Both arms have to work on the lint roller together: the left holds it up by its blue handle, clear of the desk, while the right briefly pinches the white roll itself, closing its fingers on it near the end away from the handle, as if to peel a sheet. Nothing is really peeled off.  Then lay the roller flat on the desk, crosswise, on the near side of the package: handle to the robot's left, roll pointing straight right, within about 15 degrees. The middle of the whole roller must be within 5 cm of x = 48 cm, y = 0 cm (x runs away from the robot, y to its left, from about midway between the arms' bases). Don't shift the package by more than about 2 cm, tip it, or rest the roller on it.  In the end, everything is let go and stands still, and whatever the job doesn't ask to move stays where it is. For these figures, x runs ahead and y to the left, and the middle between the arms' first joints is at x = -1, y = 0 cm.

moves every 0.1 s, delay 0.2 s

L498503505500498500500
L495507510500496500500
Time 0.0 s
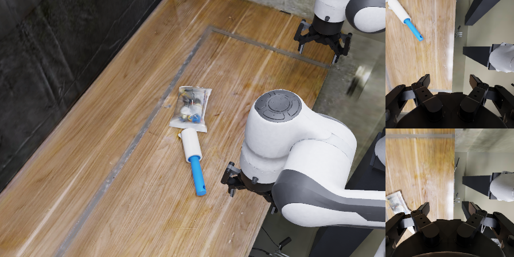C555 R591721462501600500590499456085e696633410 L537717349500600500590500457085e643633299

L490514520500493500500
L486519527500492500500
L487516524500494500500
L488515524500494500494
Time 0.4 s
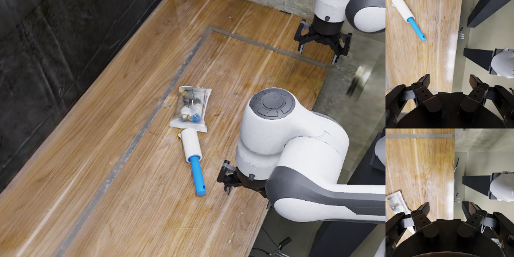C555 R591721462501600500590499456085e696633410 L533723357500600500594500465085e637631302

L488515525500493500494
L486519530500493500500
L490514519500496499500
L490511517500496500500
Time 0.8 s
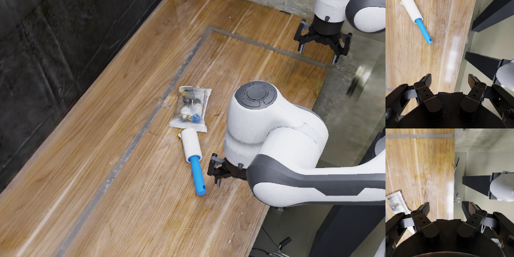C555 R591721462501600500590499456085e696633410 L528729366500600499596500474079e629628308

L489512521501494500500
L486520531500493500500
L490515520500496499500
L490511517500496500500
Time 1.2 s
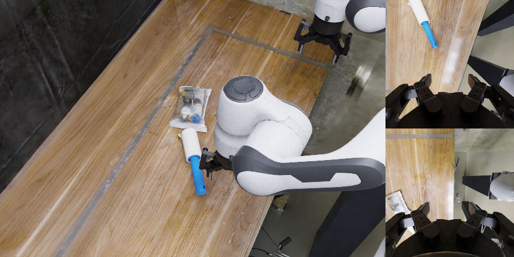C555 R591721462501600500590499456085e696633410 L524735375500600500598500481079e619626313

L489510519500494501500
L486520530500493500500
L489516521499496500500
L488512517500496500495
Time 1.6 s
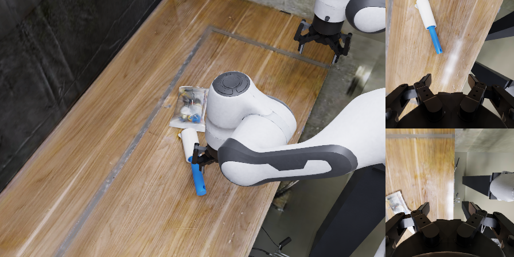C555 R591721462501600500590499456085e696633410 L520741383500600500599500489079e609626319

L489511519500494500495
L486520529500493500500
L489516521499496500500
L490512518500496500500
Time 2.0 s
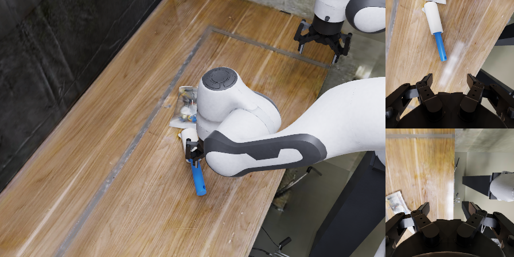C555 R591721462501600500590499456085e696633410 L515748393500600500600500497074e598628325

L489512519500494500500
L486522528500493500500
L490518520500496500500
L493516513500496500500
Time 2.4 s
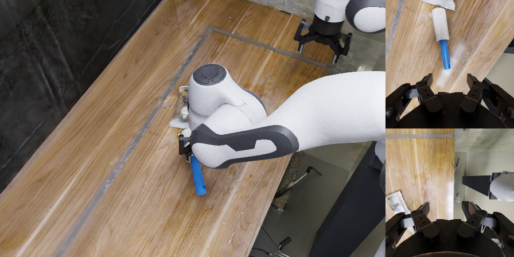C555 R591721462501600500590499456085e696633410 L511754400500600501600500505074e590630330

L494515509500495501500
L493523513500495500500
L494523513500496500500
L495512507499497500500
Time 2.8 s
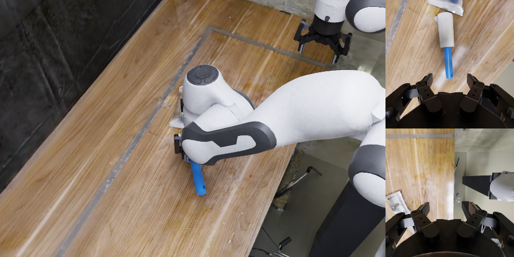C555 R591721462501600500590499456085e696633410 L508761405500600501599500511074e582634334

L497507503499498501494
L499509502500498500494
L499511501
L499510501
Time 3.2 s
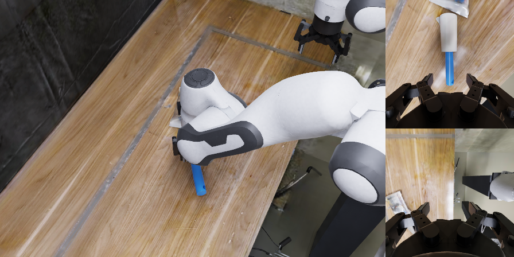C555 R591721462501600500590499456085e696633410 L507766407500600500599500515068e577637337

L500507501500499500500
L500507501
L499509501500498500500
L499507501
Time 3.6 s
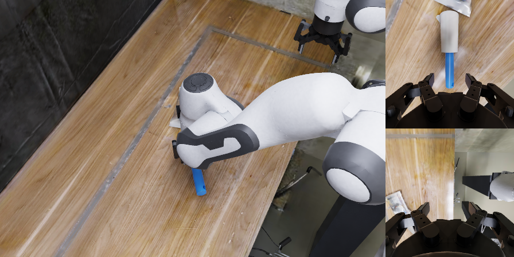C555 R591721462501600500590499456085e696633410 L507769407501600501599499516068e576638338

L499503501
hold
hold
hold
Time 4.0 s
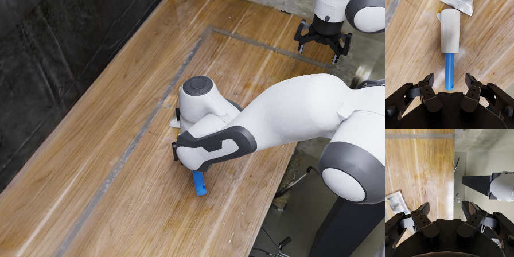C555 R591721462501600500590499456085e696633410 L507770407501600501598499517068e574639339

hold
L500509499
L500518498499500501500
L500527498
L500525499
L500518499
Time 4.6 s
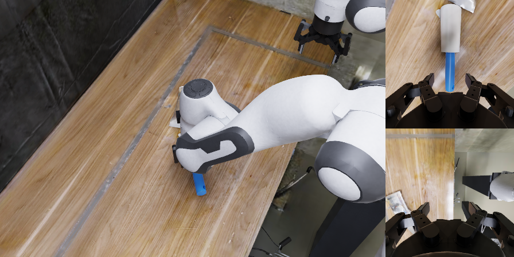C555 R591721462501600500590499456085e696633410 L507778406500600500598500517068e572641340

L499511499
L500510500500501500492
L500510501500501500492
L499509501500500500494
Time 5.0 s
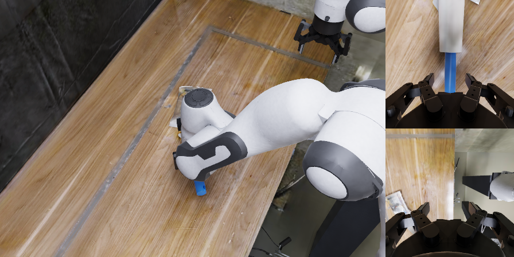C555 R591721462501600500590499456085e696633410 L507783406500600500599500517062e569644342

L499508501
L499507500
L499507501500500501491
L499507501500500501492
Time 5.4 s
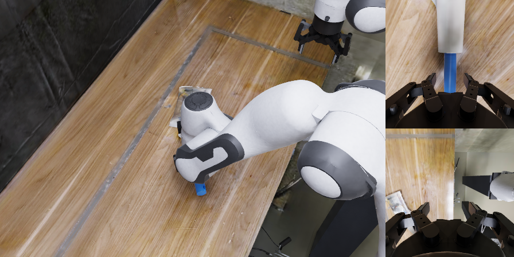C555 R591721462501600500590499456085e696633410 L507786406500600499599500517058e568645344

L500505501501500500460
L500503501501500500460
L499501500501500500460
L500501500500500500463
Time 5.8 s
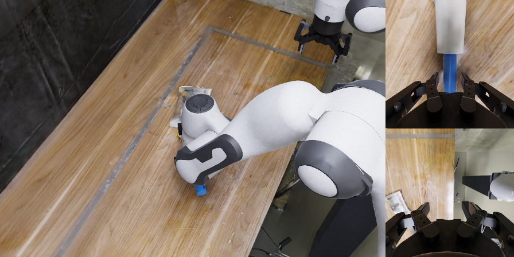C555 R591721462501600500590499456085e696633410 L507787406499600500599501517032e567646344

L501501500500500500473
L501501500500500500473
R492503498497500502500 L501493500500501500473
R485507497493500503500 L501486500
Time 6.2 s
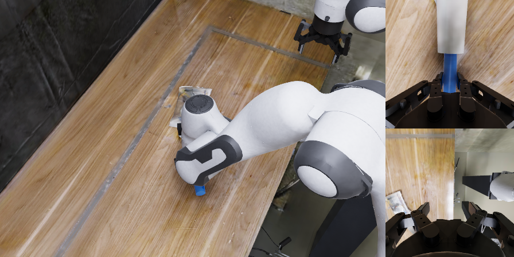C555 R591721462501600500590499456085e695633411 L507787406499600500599501517027e568645344

R473512495491500504500 L501478500500506500490
R467514495491500504500 L502476500501510499490
R464514493492500505500 L503478500501511499490
R479508496495500503500 L502488500501506499490
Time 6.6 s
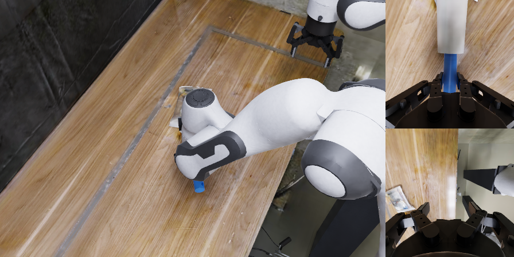C555 R581726459495599488590499456085e689630416 L507779406499600499600501507027e571643342

R480508497495500503500 L505488501500506499490
R474509494494500503500 L508487503501509499490
R464515493492499504500 L508480503501511499490
R473513497495499502500 L506484501501508500490
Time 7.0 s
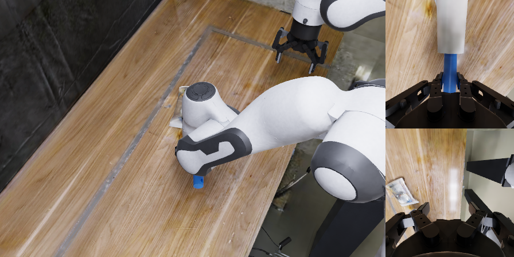C555 R573729457491598481590500456085e681627421 L508775407500600500600500497027e573640340

R475509497494500503500 L509489502500508499490
R472508494493500504500 L513491504500510499490
R464514493492500505500 L516487505501511499490
R473513496495500503500 L511488503501507500490
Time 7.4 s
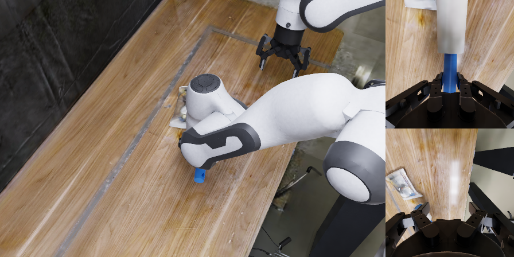C555 R562733455487595472590500456085e669626426 L512769408500600499599500483027e577637337

R477512495495500503500 L513492502501507500490
R476512492493500504500 L515495504500509500490
R472518492493500504500 L517494506501510500490
R476517495495500503500 L513493504501508500490
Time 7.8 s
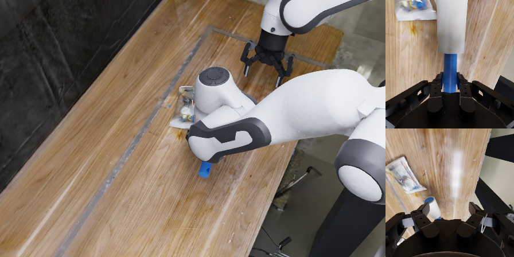C555 R551739452483592464590500456085e658626430 L518765410500600500596500471027e581635336

R487506497497500502500 L506497501500504499490
R493504496497500502500 L505498501500503499490
R496509495 L505498503500504499490
R495512495497500501500 L506497503501504500490
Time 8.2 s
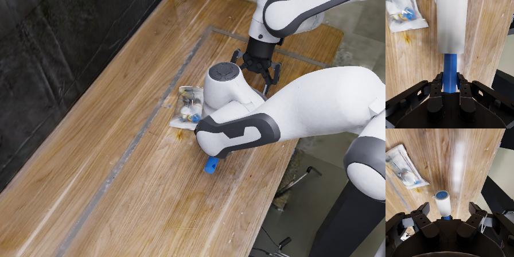C555 R545744450480589459590500456085e649628433 L522764411500600500593500463027e584634335

R494510496 L505498502501503500490
R495506497 L504498501501503500490
R495505497499500501500 L503499501
R495506496 L503498501500502500490
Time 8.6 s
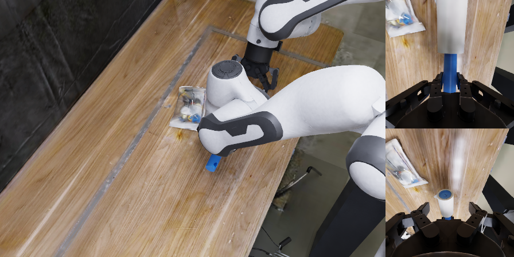C555 R543747449479588457590500456085e646628433 L523763412500600500591500459027e585633335

R495507497498500502500 L504498501500502500490
R496506498 L504499501500502499490
R498503499 L502499501
hold
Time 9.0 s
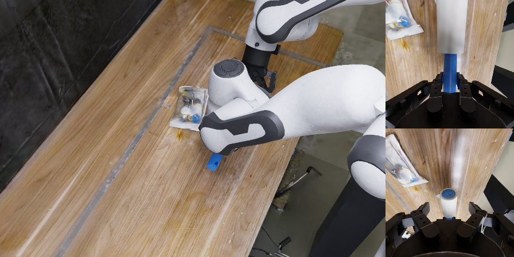C555 R542750447478587455590500456085e645629433 L524763412501600500590499456027e585633335

hold
hold
hold
R496511494
R495519489
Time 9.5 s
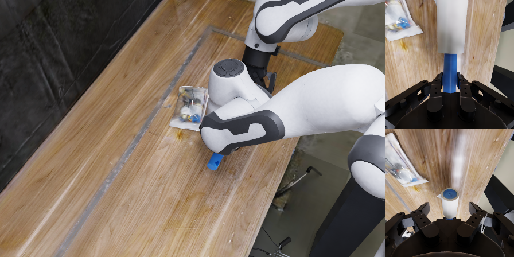C555 R542750447478587455590500456085e643629434 L524762412501600500590499456027e585633335

R495520490
R496515493
R497509496
R497512494
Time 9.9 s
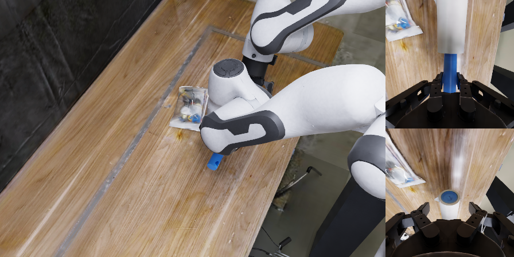C555 R540756443478587455590500456085e639630434 L524762412501600500590499456027e585633335

R497512495
R497508496
R498505498
R498506497499500500493
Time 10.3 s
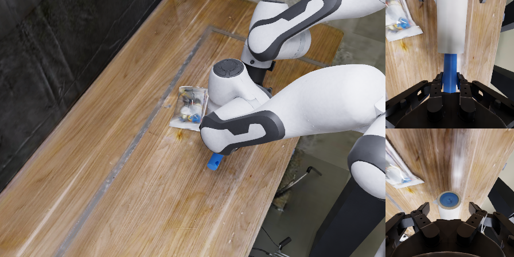C555 R539760441478587455590500456085e637631434 L524762412501600500590499456027e585633335

R497507497499500500493
R497507497500500500495
R498505498500500500460
R499502498500500500460
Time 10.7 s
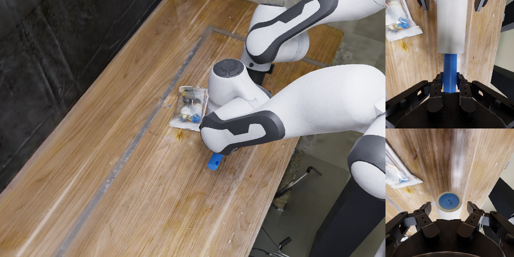C555 R539763440478586455590500456076e635632434 L524762412501600500590499456027e585633335

R500501500500500500460
R500501501500500500460
R500501501500500500460
R500501501500500500460
